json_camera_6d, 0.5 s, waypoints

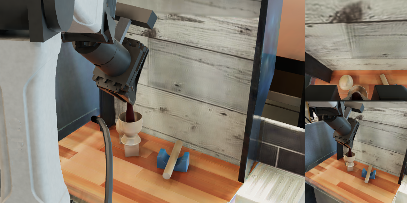R -49 -4 858, 37 30 88, 84 29 -45, 14. Camera 531, 0 -88 -47
{"arm": {"position": [-0.049, -0.004, 0.858], "rotation": [0.391, -0.909, 0.144, 0.844, 0.292, -0.449], "gripper": 0.014}}

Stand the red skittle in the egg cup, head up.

{"arm": {"position": [-0.049, -0.004, 0.859], "rotation": [0.397, -0.907, 0.140, 0.839, 0.297, -0.456], "gripper": 0.029}}
